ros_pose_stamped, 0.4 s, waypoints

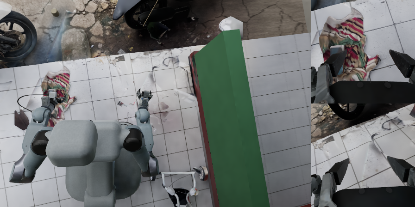R 313 -323 232, 69 -14 -71, -23 -97 -4, 81. L 275 341 194, 52 -7 -85, -11 -99 1, 87. Camera 145 -197 1683, 4 -14 -99, -1 -99 14
right_pose: {position: {x: 0.3129, y: -0.3230, z: 0.2322}, orientation: {x: 0.917, y: -0.113, z: 0.381, w: 0.027}}
right_gripper: {position: 0.0814}
left_pose: {position: {x: 0.2753, y: 0.3412, z: 0.1941}, orientation: {x: 0.961, y: -0.049, z: 0.271, w: 0.021}}
left_gripper: {position: 0.0871}

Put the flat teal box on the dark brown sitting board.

right_pose: {position: {x: 0.3277, y: -0.3967, z: 0.2353}, orientation: {x: 0.917, y: -0.202, z: 0.336, w: 0.077}}
right_gripper: {position: 0.0811}
left_pose: {position: {x: 0.2583, y: 0.4422, z: 0.1604}, orientation: {x: 0.992, y: -0.042, z: 0.120, w: 0.007}}
left_gripper: {position: 0.0864}
